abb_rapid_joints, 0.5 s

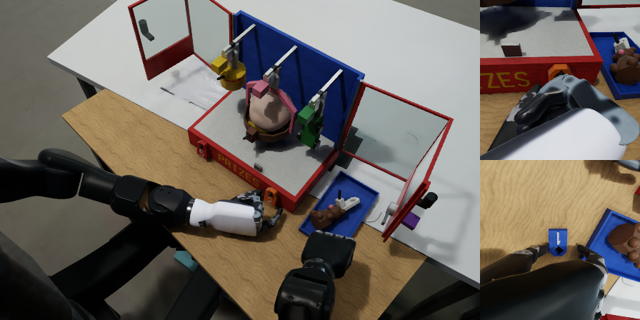R joints -29 -44 28 -13 -53 8 49, 456 -277 33, 3 -1 -100, 89 45 2, 43, tips -22 101 165, -25 163 181, -27 98 112, -47 103 114, -63 103 107. L joints -41 9 -65 23 138 11 3, 494 -114 25, 87 -5 -49, -3 -100 5, 52, tips 48 100 159, 49 174 163, 42 111 102, 62 113 95, 78 117 89. Camera 156 -340 821, 40 37 -84, 68 -74 0
T_ROB_R: MoveAbsJ [-28.9,-43.9,28.2,-12.5,-53.4,8.5,48.9], vmax, fine, tool0;
T_ROB_R: g_MoveTo 42.7;
T_ROB_R: Set_thumb [-22.4,101.3,165.4];
T_ROB_R: Set_index [-24.6,162.9,181.2];
T_ROB_R: Set_middle [-27.0,97.7,112.0];
T_ROB_R: Set_ring [-46.5,102.7,113.6];
T_ROB_R: Set_little [-63.5,102.8,107.3];
T_ROB_L: MoveAbsJ [-41.0,8.8,-64.6,22.5,138.1,10.5,2.7], vmax, fine, tool0;
T_ROB_L: g_MoveTo 51.9;
T_ROB_L: Set_thumb [48.0,99.6,159.2];
T_ROB_L: Set_index [49.4,173.5,162.9];
T_ROB_L: Set_middle [41.9,110.8,102.4];
T_ROB_L: Set_ring [61.7,113.0,95.2];
T_ROB_L: Set_little [77.5,117.3,89.1];

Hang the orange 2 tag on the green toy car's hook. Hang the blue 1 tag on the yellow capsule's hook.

T_ROB_R: MoveAbsJ [-27.0,-41.5,26.8,-10.2,-54.9,6.1,47.5], vmax, fine, tool0;
T_ROB_R: g_MoveTo 48.0;
T_ROB_R: Set_thumb [-22.4,101.8,165.2];
T_ROB_R: Set_index [-24.6,162.3,181.2];
T_ROB_R: Set_little [-63.4,102.8,107.1];
T_ROB_L: MoveAbsJ [-41.5,8.1,-64.1,25.6,137.6,12.5,4.8], vmax, fine, tool0;
T_ROB_L: g_MoveTo 47.7;
T_ROB_L: Set_thumb [48.0,99.4,159.2];
T_ROB_L: Set_index [49.4,173.9,162.9];
